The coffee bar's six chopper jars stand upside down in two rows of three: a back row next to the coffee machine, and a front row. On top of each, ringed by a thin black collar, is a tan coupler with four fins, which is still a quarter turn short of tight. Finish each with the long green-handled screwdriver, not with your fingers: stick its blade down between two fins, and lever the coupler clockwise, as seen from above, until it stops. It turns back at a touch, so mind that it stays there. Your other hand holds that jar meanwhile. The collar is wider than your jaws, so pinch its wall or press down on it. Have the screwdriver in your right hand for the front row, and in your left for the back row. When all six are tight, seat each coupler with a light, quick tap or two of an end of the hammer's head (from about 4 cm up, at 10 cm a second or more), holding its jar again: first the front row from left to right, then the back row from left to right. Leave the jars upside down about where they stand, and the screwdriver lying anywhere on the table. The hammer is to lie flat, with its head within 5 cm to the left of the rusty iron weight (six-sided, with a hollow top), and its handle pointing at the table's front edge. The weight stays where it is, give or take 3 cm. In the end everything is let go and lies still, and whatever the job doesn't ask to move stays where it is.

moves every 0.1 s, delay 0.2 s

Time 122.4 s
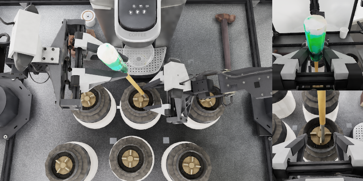C574 R501663291418557499500501600050 L493603291598518500499502400023

R502503500 L499501496
R502503500 L499502497
R501503500 L499502498
R501503500 L499502498
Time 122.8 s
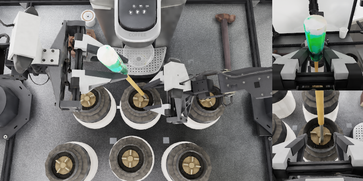C574 R501663291418557499500501600050 L493603290598518499499503400023

R502503500 L499502498
R502503500 L499502499
R502503500 L500501499
R502503500
R502503500
R501503500
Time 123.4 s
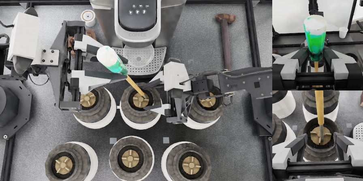C574 R501663291418557499500501600050 L493603290598518499499503400023

R501503500
R502504500
R501501500 L499494499
R500497500 L498487499
R501487500 L497479499
R502477501 L496473499
R511468501 L506467501
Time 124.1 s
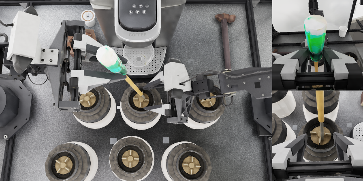C574 R501663291419559499500501600050 L492602289598520499499501400023

R520462500 L515465506
R529468500500499504500 L529475509
R536481500500499503500 L536486511502497499490
R536489501 L538493514502497500490
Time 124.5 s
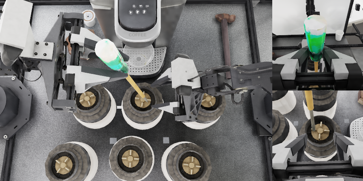C574 R509656291421561499500500600050 L496593287598519496496500400023

R536491501 L539493514502497499490
R538492501 L540493515502496499490
R536493502 L538492515503496498490
R536494501 L538491515503497498490
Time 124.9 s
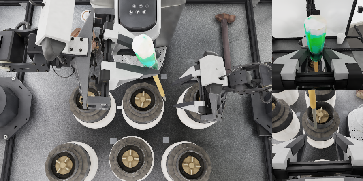C574 R521655291420560499499501600050 L508593288598521498498499400023

R537495501 L539490515503497498490
R536495501 L537491516502497498490
R533497501 L533493516502497498490
R528500501 L528494516502497498490
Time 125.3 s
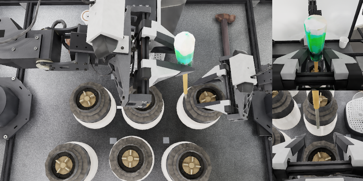C574 R535654291420560498499501600050 L522593289598521499499499400023

R523501501 L523495516503497498490
R518500500 L518494516503497498490
R510502500 L514494515503497497490
R503503500 L511495514502498497490
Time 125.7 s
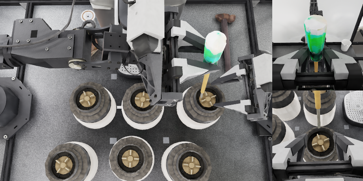C574 R547655291419559499499501600050 L533595290598522500500499400023

R499503500 L508493514502498497490
R498502500 L506492515502498497490
R497502500 L505491515503497497490
R497502501 L505491515503497497490
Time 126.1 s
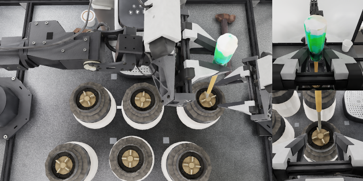C574 R548658291420560499499501600050 L536598291598522499500499400023

R497502500 L506492515503498497490
R497500501 L504490513503498497490
R497499501 L501488514502498497490
R497498501 L499486514502498496490
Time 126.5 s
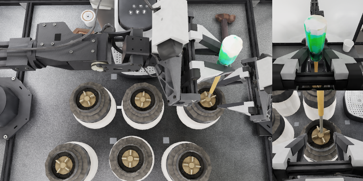C574 R548659291419559499499501600050 L539600291597523500500499400023

R497497501 L498486514502498496490
R497497501 L498486514503498497490
R496497501 L498489514503497497490
R497497501 L498489511502498498490
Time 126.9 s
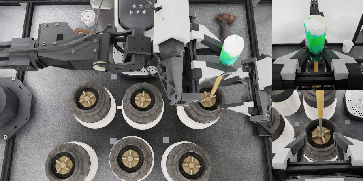C574 R548659291419559498499501600050 L539599292598522500500499400023

R497497501 L498490506
R498497501 L498492502
R498496501 L498495500
R498496500 L498496500
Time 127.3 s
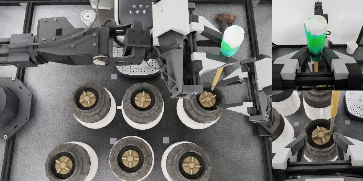C574 R548660291420559498499501600050 L539598295598520502502501400023

R499497500 L498495500
R499498500 L498497500
L499498500
hold
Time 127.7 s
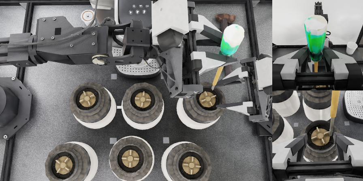C574 R548659291419559499499500600050 L539597295598520502502501400023

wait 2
R500508500 L499506497
R500514501 L498511494500501500490
R501515501 L499512493
R503517501 L499513494
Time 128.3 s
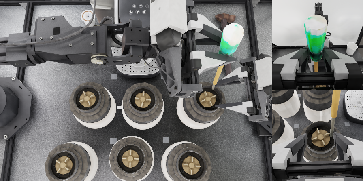C574 R547659291418558499499501600050 L538597295598520502502501400023

R504516500 L499515495
R505516500 L500515495
R505514500 L500513495
R504510500 L500512495
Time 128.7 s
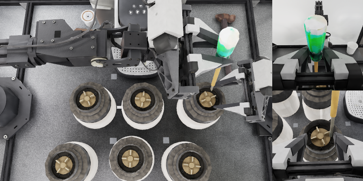C574 R547662291418557499499501600050 L538600295598519502502501400023

R504509500 L500514495
R503508500 L500514495
R503508500 L500513495
R503507500 L500510495
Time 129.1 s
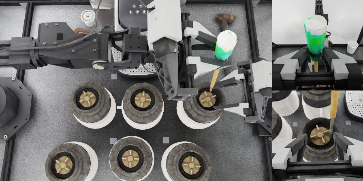C574 R547663291418557499499501600050 L538602295598519502502501400023

R503506500 L500508495
R503506500 L500507495
R503505500 L500507495
R503505500 L500505495
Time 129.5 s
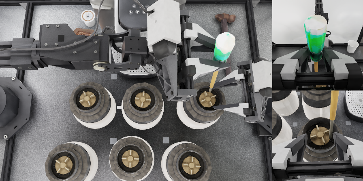C574 R547663291418557499499501600050 L538603295598519502502501400023

R503505500 L500507496
R502505500 L500505496
R502505500 L501505497
R503505500 L501505498
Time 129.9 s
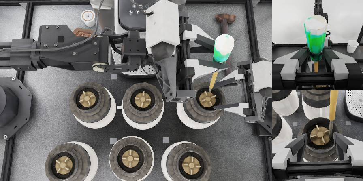C574 R547663291418557499499501600050 L538603294598518502502502400023

R503505500 L501504498
R503505500 L501504498
R502505500 L501504499
R502505500 L501504499
R503505500 L501504499
R503505500 L501504499
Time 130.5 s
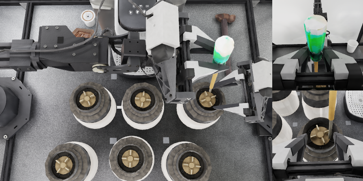C574 R547663291418557499499501600050 L538603294598518502501502400023

R503505500 L501503499
R502505500 L501504500
R502505500 L501503499
R503505500 L500503499
R503505500 L501503500
R503505500 L501503499
R502505500 L500503499
R502505500 L502499497
R503505500 L503497495
R503505500 L505498493501501500490
R503505500 L506500492
R502505500 L506500493501502500490
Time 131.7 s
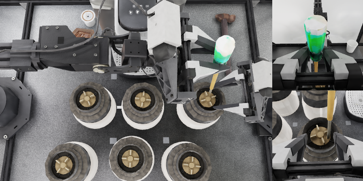C574 R547663291418557499499501600050 L538603293598519501501501400023

R502505500 L506500494
R503505500 L505499496
R503505500 L503499495501501499490
R503505500 L503499494
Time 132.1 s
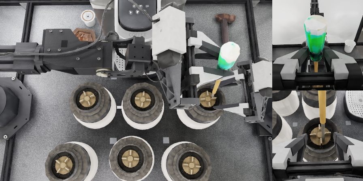C574 R547663291418557499499501600050 L540603291598520500500502400023

R502505500 L502500493
R502505500 L501499493500502500490
R503505500 L501499494
R503505500 L501498494
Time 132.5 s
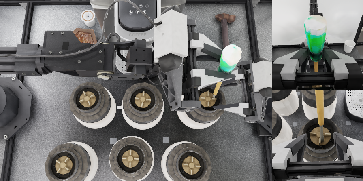C574 R547663291418557499499501600050 L540603290598519499499503400023

R503505500 L501498495
R502505500 L501498496
R502505500 L501498496
R503505500 L501498496
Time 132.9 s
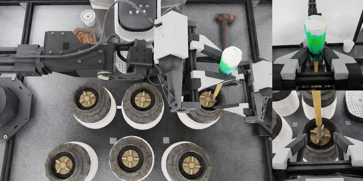C574 R547663291418557499499501600050 L540603289598519499498502400023

R503505500 L501498497
R503505500 L500498498
R502505500
R502505500 L500498502
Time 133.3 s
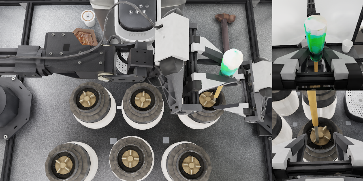C574 R547663291418557499499500600050 L540603288598520498497501400023

R503505500 L500498502
R503505500 L500499502
R503505500 L498496500
R503505500 L495493499
R503505500 L494494499501501499490
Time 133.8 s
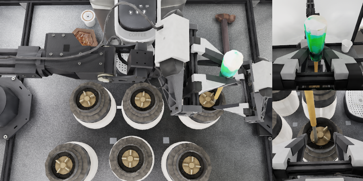C574 R547663291418557499499500600050 L540603287598520498498501400023

R502505500 L492494497
R502505500 L491494498
R503505500 L492494500
R503505500 L492495500
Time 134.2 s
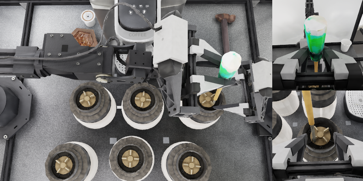C574 R547663291418557499499500600050 L539604286598520497497501400023

R503505500 L491496500
R502505500 L492495500
R502504500 L494494501
R503505500 L496495501
